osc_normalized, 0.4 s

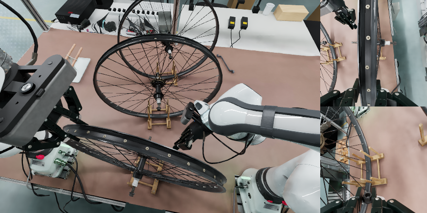R 69 -108 207, -37 52 -77, 85 -14 -51, 19. L -20 145 514, -2 -22 -97, -99 11 -1, 30. Camera -105 -63 839, 48 8 -87, 16 -99 0

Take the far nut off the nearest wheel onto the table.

[-0.011, -0.023, -0.254, 0.123, -0.186, 0.413, 0.99, 0.000, 0.000, 0.000, 0.000, 0.000, 0.000, 0.99]
